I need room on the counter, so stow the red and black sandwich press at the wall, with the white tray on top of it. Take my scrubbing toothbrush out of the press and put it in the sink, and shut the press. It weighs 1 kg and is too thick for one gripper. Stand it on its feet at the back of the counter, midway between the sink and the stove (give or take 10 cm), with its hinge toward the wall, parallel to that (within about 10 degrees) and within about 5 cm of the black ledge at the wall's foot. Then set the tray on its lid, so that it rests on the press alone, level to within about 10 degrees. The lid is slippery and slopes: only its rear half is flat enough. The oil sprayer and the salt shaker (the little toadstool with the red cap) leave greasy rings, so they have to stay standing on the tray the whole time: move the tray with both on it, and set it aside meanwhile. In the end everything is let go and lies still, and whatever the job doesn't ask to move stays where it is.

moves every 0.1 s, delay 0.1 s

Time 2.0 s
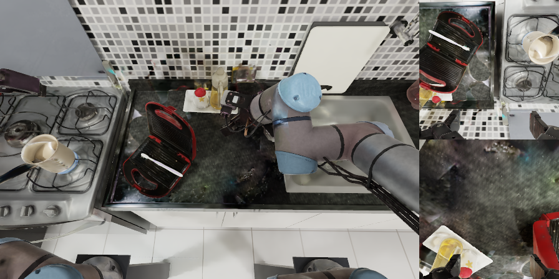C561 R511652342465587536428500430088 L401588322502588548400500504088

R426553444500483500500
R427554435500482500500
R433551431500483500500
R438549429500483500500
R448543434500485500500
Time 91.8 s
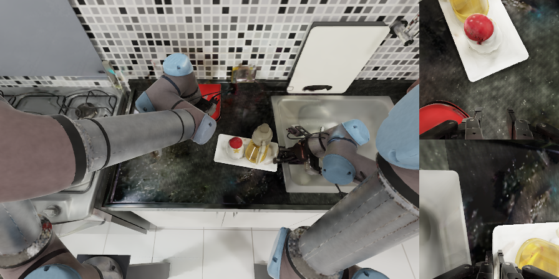C561 R560701330451587509415450516008 L489684358519598496439509421034

L513519484510544484500
L513517483511543484500
L512516483512542484500
L511514483512541485500
L510512483513539485500
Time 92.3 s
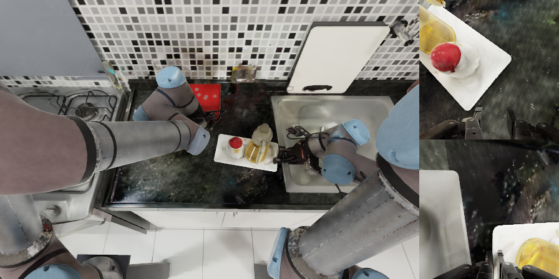C561 R560701330451587509415450516008 L494690353533594494414528458034

L508511483513536486500
L507509484513533487500
L506508485512530488500
L505506487511526489500
L504505489510522491500
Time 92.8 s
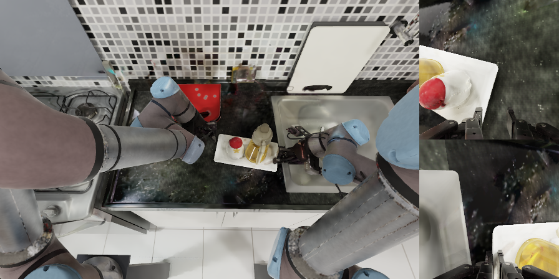C561 R560701330451587509415450516008 L496693348544590492410544496034

L503504491508517493500
L501503493506512495500
L500502496504508497500
L500501498502505498500
hold
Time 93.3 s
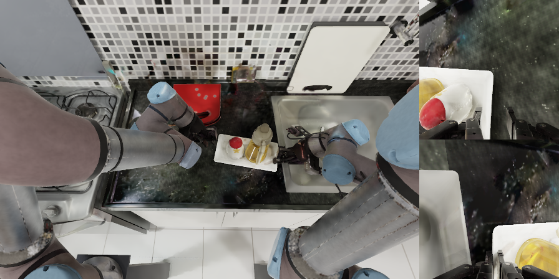C561 R560701330451587509415450516008 L498694346549587491414549515034

hold
hold
hold
hold
hold
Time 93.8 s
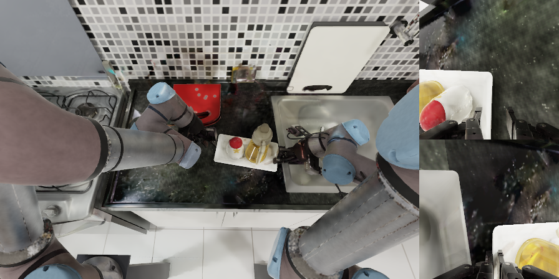C561 R560701330451587509415450516008 L498694345549587491415550517034

hold
L503502499500499500486
L506505499500499500486
L509507498500499500486
L510507497
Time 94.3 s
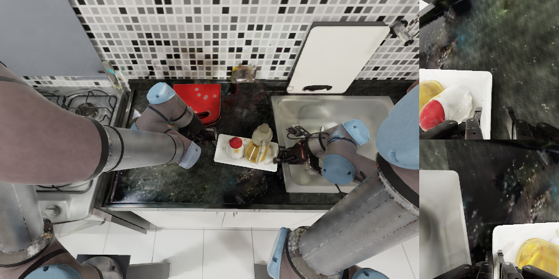C561 R560701330451587509415450516008 L498694345549587491415550516030

L510508497500499500495
L509508498
L509507498
L508507498
L508507498
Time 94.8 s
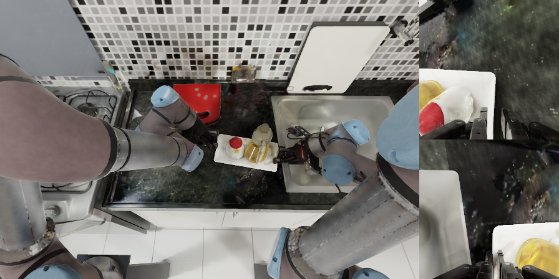C561 R560701330451587509415450516008 L500697345549587491415550515020

L507506498
L507506499
L505504499
L505504499
L504503499
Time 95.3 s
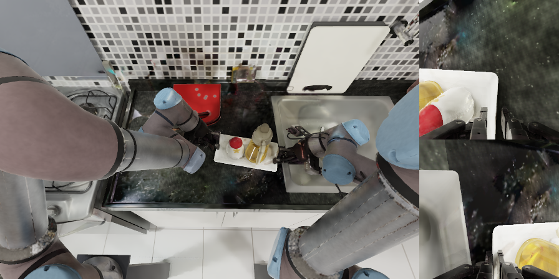C561 R560701330451587509415450516008 L502698344549587491415550515020

L504503499
L504503499
L504504499
L504504499
L503504499
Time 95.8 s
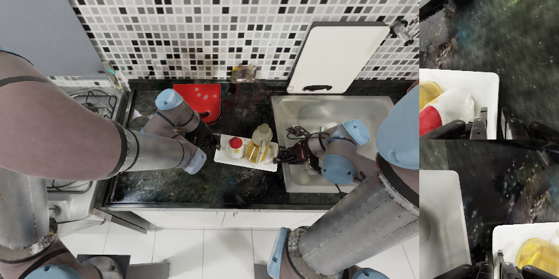C561 R560701330451587509415450516008 L503699344549587491415550515020

L503503499
L503503500
L503503500
L504503500
L504503499
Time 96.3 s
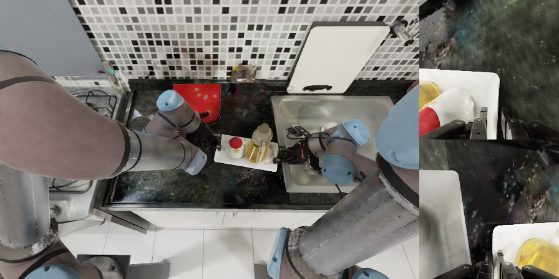C561 R560701330451587509415450516008 L504701344549587491415550515020

L504503499
L503503499
L502502499
L502501500
hold
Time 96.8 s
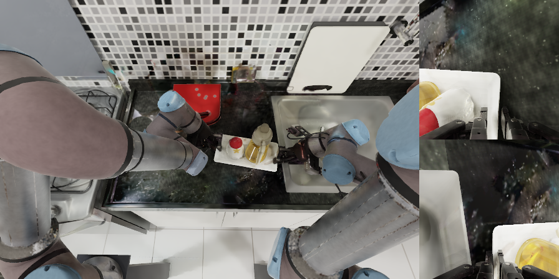C561 R560701330451587509415450516008 L504701344549587491415550515020

hold
hold
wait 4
L499500500500499500480
L499500500500499500480
L499500500500500500480
